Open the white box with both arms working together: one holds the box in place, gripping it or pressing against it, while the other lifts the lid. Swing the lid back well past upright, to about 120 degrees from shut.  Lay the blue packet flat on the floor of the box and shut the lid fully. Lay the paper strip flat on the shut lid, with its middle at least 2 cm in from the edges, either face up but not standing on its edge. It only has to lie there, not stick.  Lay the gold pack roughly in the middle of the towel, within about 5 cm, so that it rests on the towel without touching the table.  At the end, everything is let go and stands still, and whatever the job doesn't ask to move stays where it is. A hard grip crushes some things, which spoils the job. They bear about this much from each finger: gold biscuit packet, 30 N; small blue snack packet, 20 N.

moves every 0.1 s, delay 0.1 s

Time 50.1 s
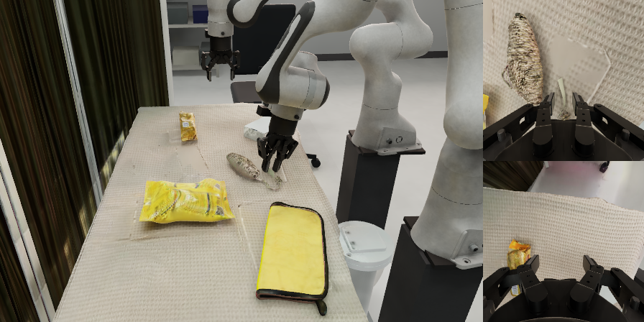C529 R482621614498600502597502522072e586502594 L524652511477597487584526548030e586504466

R503506500498503498500
R503506500499503498500
R503506500499503498500
R504506500499503498500
R504506500498503498500
R504506500498504498500
R504506500498504498500
R504506500498504498500
R504506500498503498500
R504506500498503498500
R503505500498503498500
R503505501499503498500
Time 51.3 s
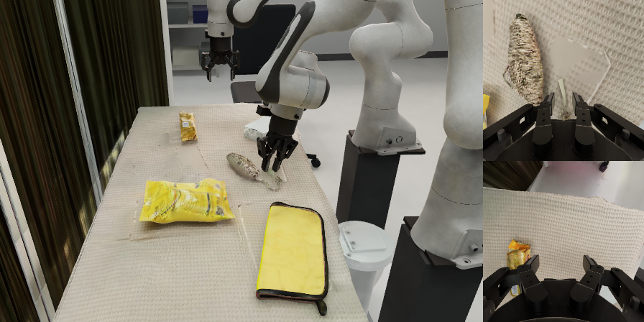C529 R482621614498600501598502522072e586502594 L524652511477597487584526548030e586504466

R503504501499502498500
R503504501499502498500
R503503501499502498500
R503503501
R503503501
R503503501 L501500500500500500470
R503503501 L501500500500500500470
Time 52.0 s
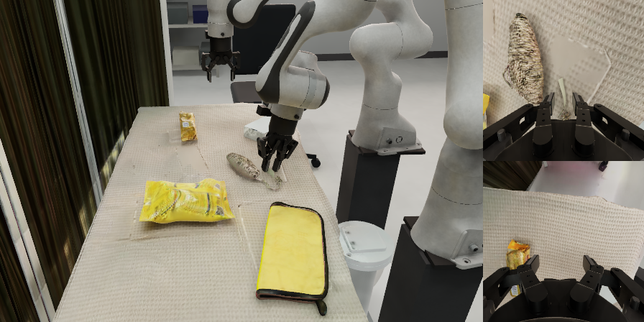C529 R482622614499600501598501521072e586502595 L524652511477597487584526548028e586504466

R502503501 L500500500500500500473
R500502501 L500500500500500500482
L500500500500500500491
hold
hold
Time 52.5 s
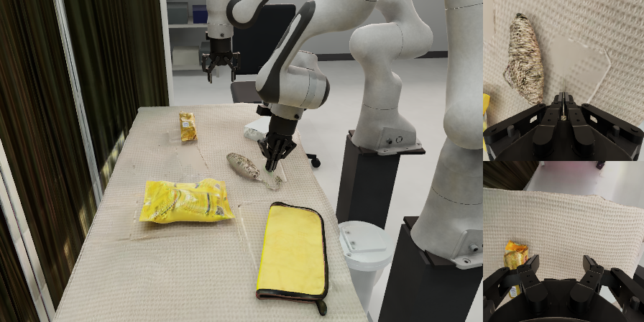C529 R483623614500600500598500519072e586503596 L524652511477596487584526548003e586504466

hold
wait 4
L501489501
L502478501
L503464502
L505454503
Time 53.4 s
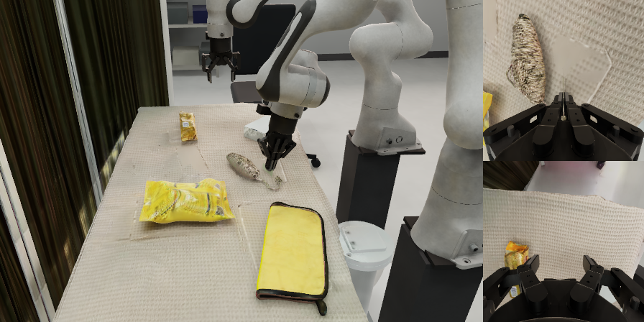C529 R483622614500600500598500519072e586503596 L523650511477596486583527548003e588503465

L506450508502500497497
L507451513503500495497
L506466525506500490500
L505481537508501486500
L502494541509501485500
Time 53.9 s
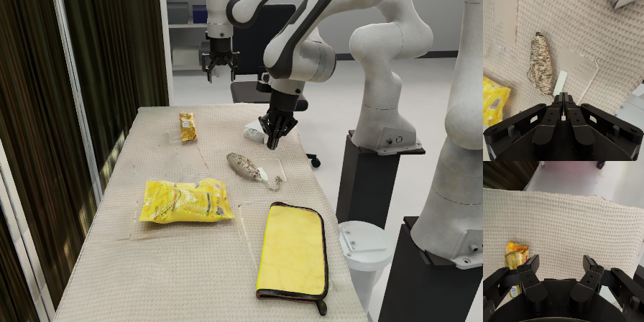C529 R483622614500600500598500519072e586503596 L525635516481597489583522551001e596498460

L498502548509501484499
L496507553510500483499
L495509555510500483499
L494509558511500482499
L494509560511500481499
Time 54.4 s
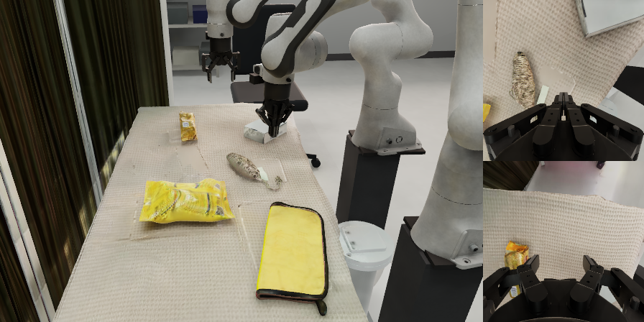C529 R483622614500600500598500519072e586503596 L526633530498600499585502553001e593500462

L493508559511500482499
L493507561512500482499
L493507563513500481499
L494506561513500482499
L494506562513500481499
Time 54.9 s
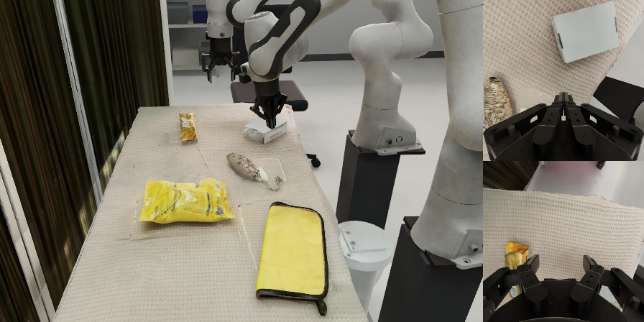C529 R483622614500600500598500519072e586503596 L525634547516598510582481554001e582507468

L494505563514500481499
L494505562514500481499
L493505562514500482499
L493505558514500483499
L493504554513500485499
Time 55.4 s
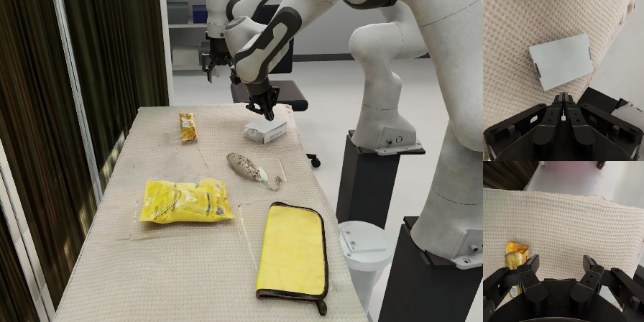C529 R483622614500600500598500519072e586503596 L525635564534592521575460552001e572517473

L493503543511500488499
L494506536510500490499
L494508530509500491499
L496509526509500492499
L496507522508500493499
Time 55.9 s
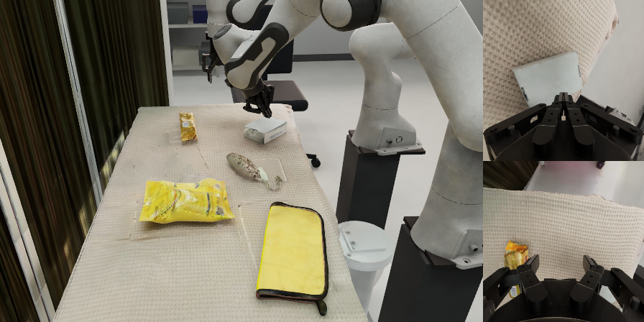C529 R483623614500600500598500519072e586503596 L524637574543586526570450550001e565526476

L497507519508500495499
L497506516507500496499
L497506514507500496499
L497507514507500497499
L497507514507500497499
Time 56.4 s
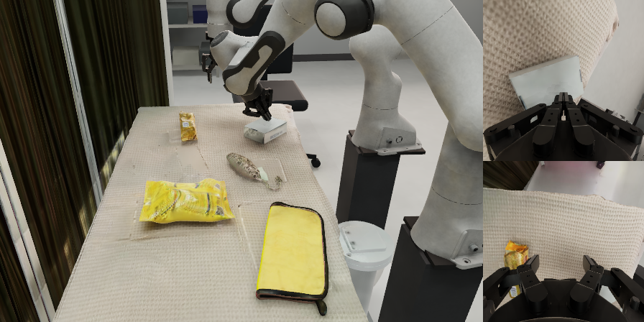C529 R483623614500600500598500519072e586503596 L524641576545585528569447550001e563530478

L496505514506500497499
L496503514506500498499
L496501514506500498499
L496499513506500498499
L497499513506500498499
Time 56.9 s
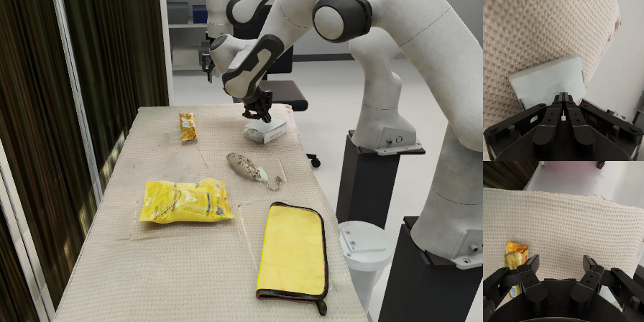C529 R483623614500600500598500519072e586503596 L524642576546584528568446550001e562532478

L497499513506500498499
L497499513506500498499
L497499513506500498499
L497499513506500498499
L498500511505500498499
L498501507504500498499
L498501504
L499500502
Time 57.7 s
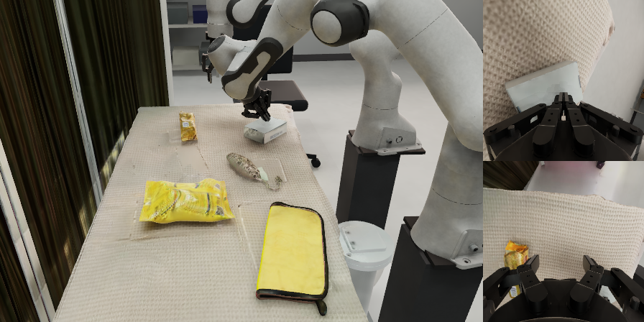C529 R483623614500600500598500519072e586503596 L523642579547582531568443547001e561533478

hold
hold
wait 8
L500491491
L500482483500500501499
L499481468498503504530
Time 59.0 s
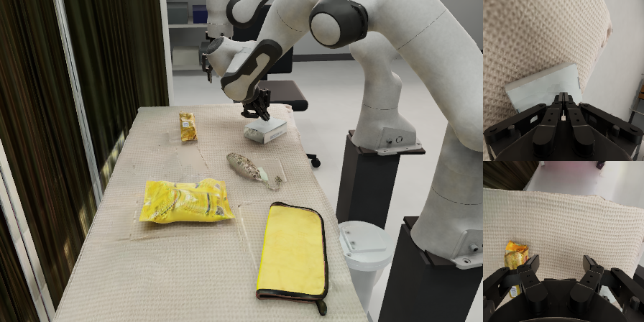C529 R483622614500600500598500519072e586503596 L523642580548581533567442546001e561533478

L500482454496505508530
L502484443494507511528
L503490437492508514519
L502496434491509516511
L501500434492509518500
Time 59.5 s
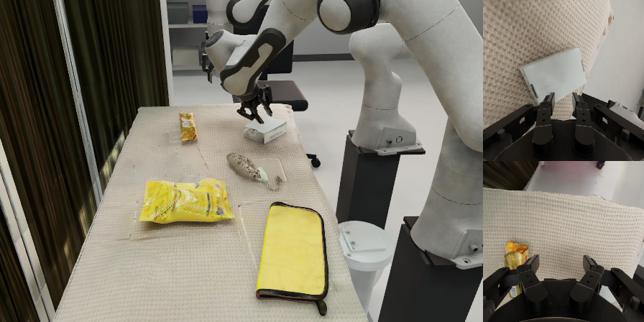C529 R483622614500600500598500519072e586503596 L522637567545585529573447543031e564525472

L501501446493507515500
L500501446493507515500
L499501444493507516500
L498501440493508518500
L498500449494506515500
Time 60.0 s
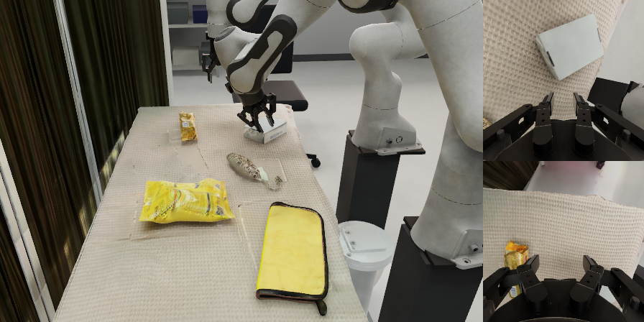C529 R483622614500600500598500519072e586503596 L522639551535592519583460538032e570516468

L499498447494507515500
L498498445494507516500
L497498441493508518500
L499498449494507515500
L499497449495507515500
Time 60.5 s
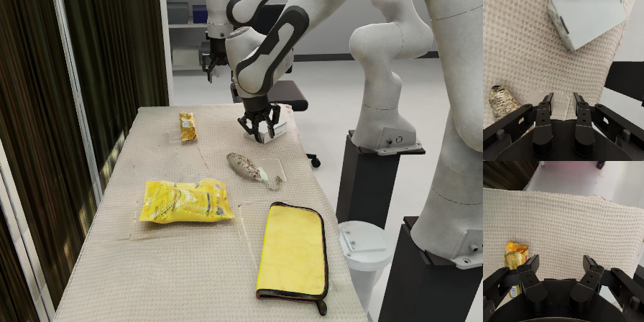C529 R483622614500600500598500519072e586503596 L521640535523597511591474533032e577509464

L499496452495507515500
L498496453495507515500
L499496456496506513500
L500495463497505511500
L500495469497504510500
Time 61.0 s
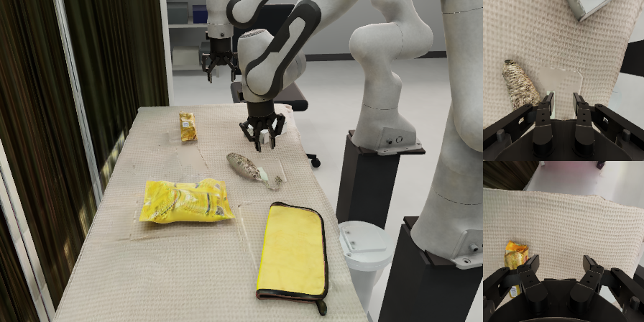C529 R483622614500600500598500519072e586503596 L520641522512599505596487526032e582504461

L499495473498504509500
L499495477498503509500
L498495479498503508500
L498495480498503508500
L498495481498503508500
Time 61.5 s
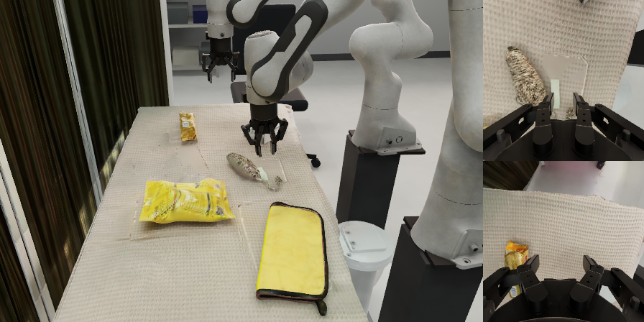C529 R483622614500600500598500519072e586503596 L520641515507600502597493523032e585502459

L499495482499502508500
L499495484499502507500
L500495487499501506500
L500494490499501505500
L499494492500500505500
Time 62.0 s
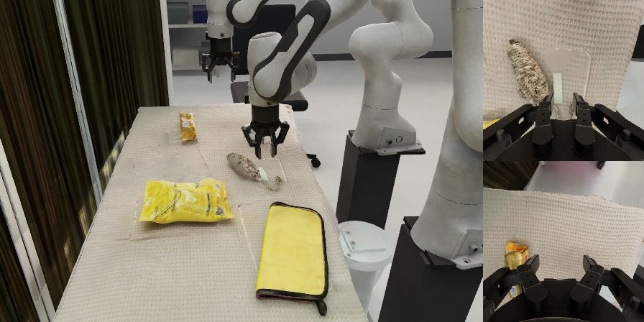C529 R483622614500600500598500519072e586503596 L520641512504600500598496521032e587501458

L499494493500500505500
L499495493500500504500
L499495493500500504500
L499495493500500504500
L499495493500500504500
L499495493500500504500
L499495493500500504500
L500495493499500504500
L501496495499500503500
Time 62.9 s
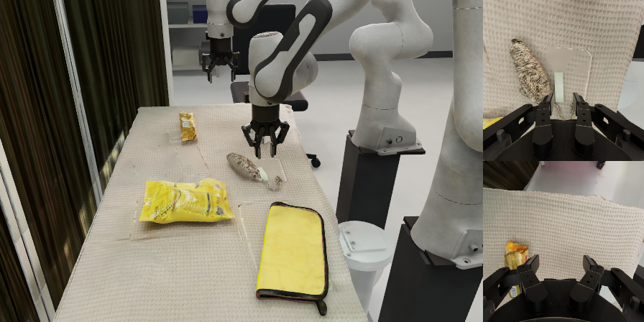C529 R483622614500600500598500519072e586503596 L520641511502600501598498521032e588501458

L501498498
hold
hold
hold
hold
L498505508
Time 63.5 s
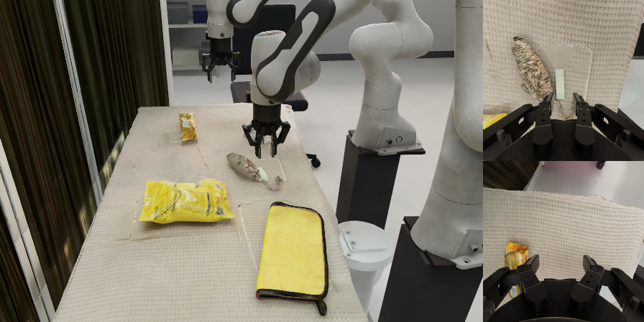C529 R483622614500600500598500519072e586503596 L520640510501600500598499520032e589500457

L495510516500498500500
L493516522500497500500
L489522526500497500500
L488526523
L488527518
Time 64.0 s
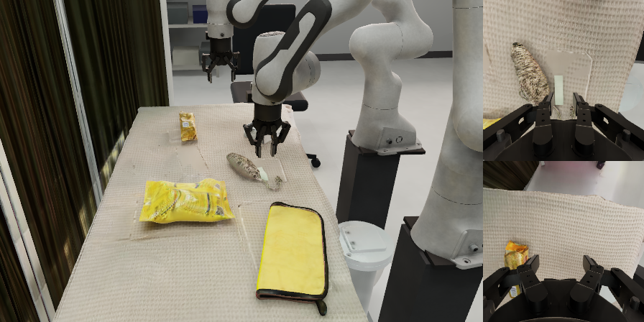C529 R483622614500600500598500519072e586503596 L520642514499600500597501522032e587501459

L489527512
L490526507
L491520506
L492518506
L492516506
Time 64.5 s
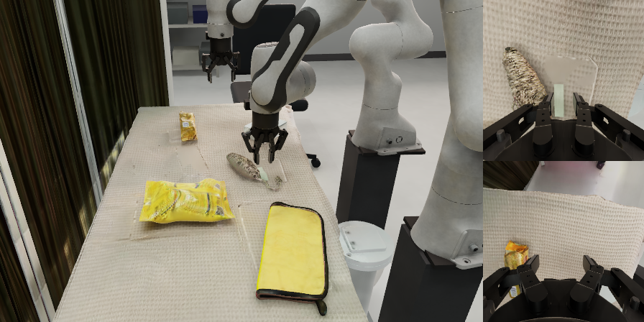C529 R483622614500600500598500519072e586503596 L519649516499600500597501523032e582505463

L493514506
L493514506
L493515506
L493515506
L493516505
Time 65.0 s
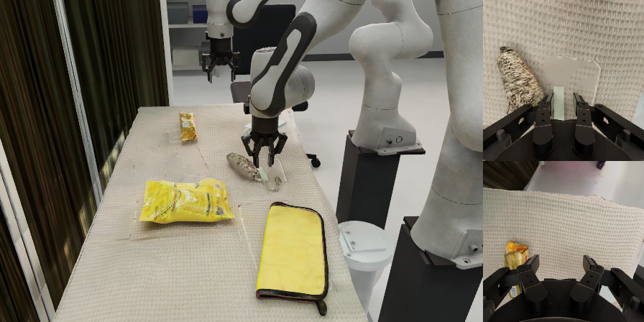C529 R483622614500600500598500519072e586503596 L519652516499600500597501523032e580507464

L493513505
L493511505
L493508505
L493507505
L493506505
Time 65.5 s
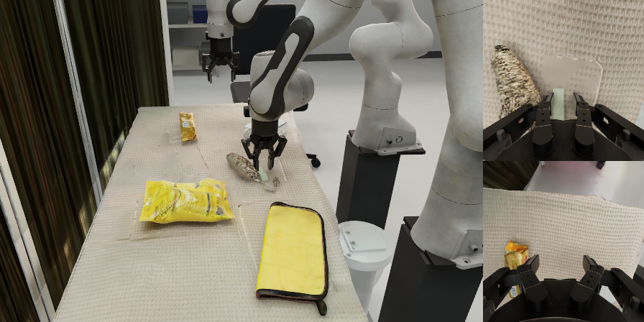C529 R483622614500600500598500519072e586503596 L519654517499600500597501523032e579508465

L493506505
L493506505
L494506505
L496505503
L498504502
L500502501
L500502500
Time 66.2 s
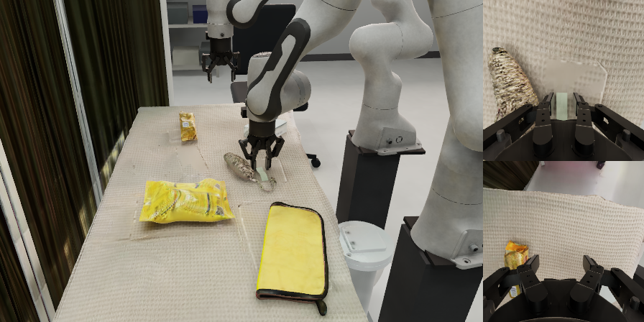C529 R483622614500600500598500519072e586503596 L517655518499600500597501523032e577509465

L501502500
L501502500500500499468
L501502500500500499468
L500502500500500499471
L499503499500499499480
L500501497500499499482
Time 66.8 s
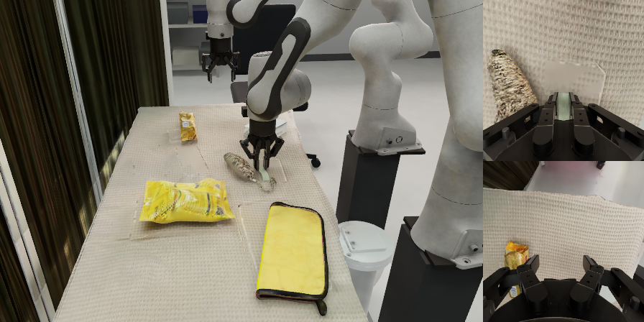C529 R483622614500600500598500519072e586503596 L517655518499600500597501523017e577509465

L500501497500499499483
L500501497500499499483
L500501497
L500501497
L500501497
L500501497
L501493498
L502485498
L504477499
L507469499
L512459504
L516452509
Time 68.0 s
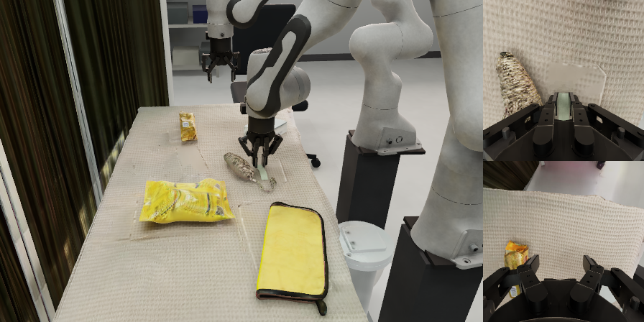C529 R483622614500600500598500519072e586503596 L516652519498600500597502523017e579508465

L519451512
L520453512
L518465506
L515477501
L513487497
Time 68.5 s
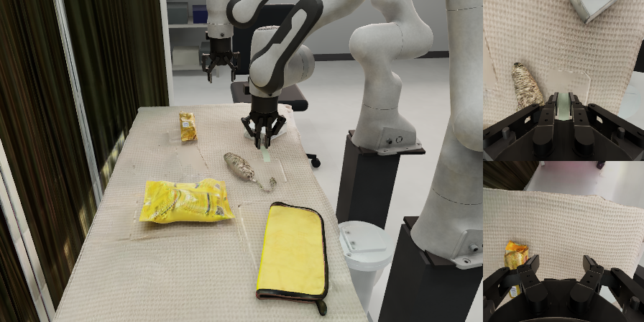C529 R483622614500600500598500519072e586503596 L518639524498600500597502523017e586503462

L512493496500499497490
L512494496500499497490
L512494496
L512494496
L512494496
L511494496
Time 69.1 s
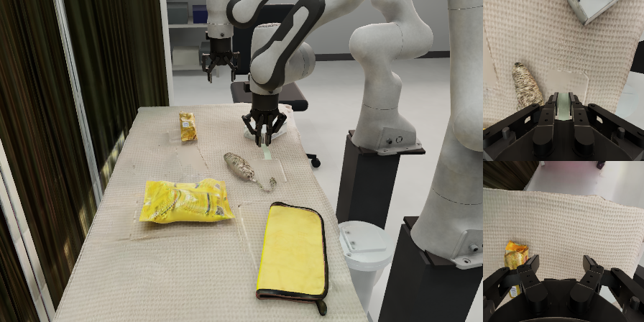C529 R483622614500600500598500519072e586503596 L519638524499600500597501524017e587502462

L509494496
L505495496
L502497496
L500499497
hold
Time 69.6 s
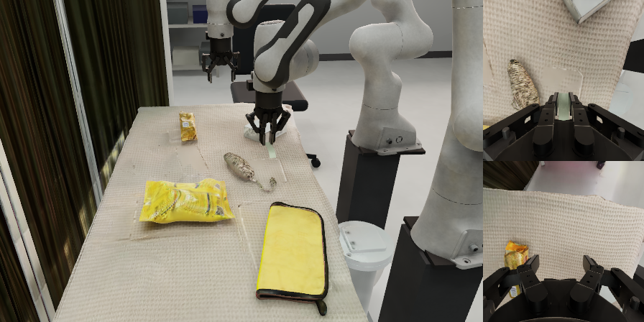C529 R483622614500600500598500519072e586503596 L522636523500600500597500525017e589501461

L499501500
L498502501
L498501501
L498501501
L498501501
L498501501
L498501501
L498501501
L498501501
L498501501
L498501501
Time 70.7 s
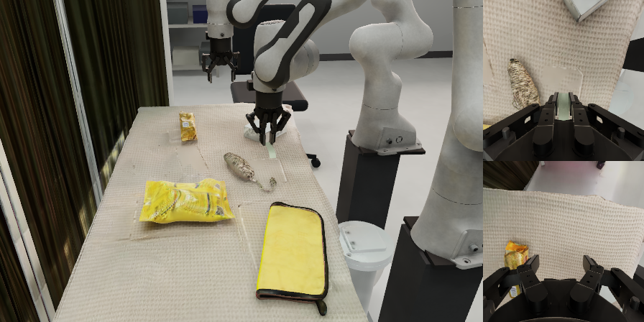C529 R483622614500600500598500519072e586503596 L522636523500600500597500524017e589501461

L498501508500497499490
L498501515501492499490
L497501527502485498490
L497503537503479497490
L496504545503475496490
L496506550503473496490
L495506551503472495490
